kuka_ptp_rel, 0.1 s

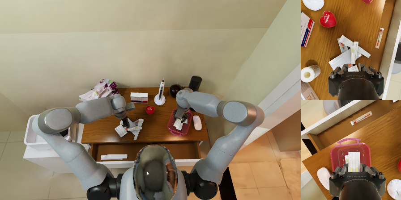R joints -104 -68 53 108 30 18 -47, 417 -203 100, 1 0 -100, 50 87 0, 37. L joints 106 61 -58 -111 -89 39 32, 405 137 105, 3 -12 -99, -97 -24 0, 34. Camera -100 25 1240, 52 -3 -85, -5 -100 1

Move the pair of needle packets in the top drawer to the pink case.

R: PTP_REL {A1 -2.54, A2 -0.37, A3 -0.33, A4 -0.13, A5 -1.39, A6 -1.51, A7 2.00}
R: GRIP(31.9)
L: PTP_REL {A1 -0.02, A2 0.08, A3 0.00, A4 0.07, A5 0.03, A6 -0.08, A7 0.07}
L: GRIP(33.4)
